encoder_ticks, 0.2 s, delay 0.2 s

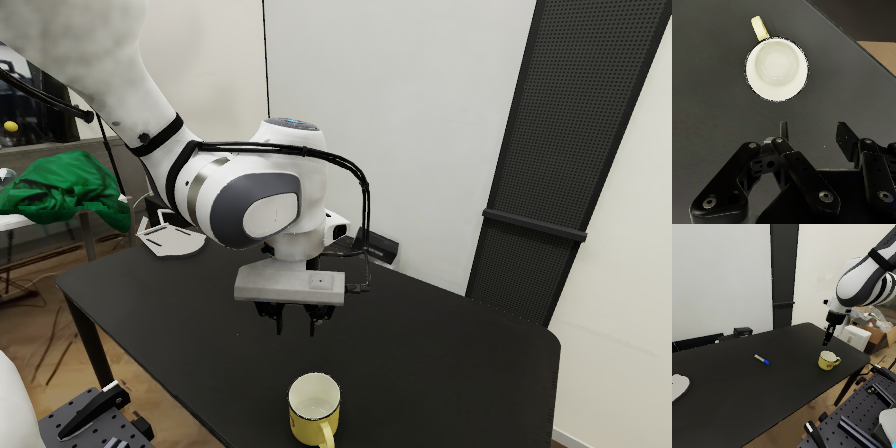R joints 2 -15 -8 -163 4 151 -41, 373 -29 199, 5 5 -100, -52 85 2, 53. Camera 38 -313 603, 77 48 -43, 54 -84 3
2070,1875,1953,196,2088,3764,1584,53

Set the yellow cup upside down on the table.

2060,1956,1885,181,2059,3846,1375,47
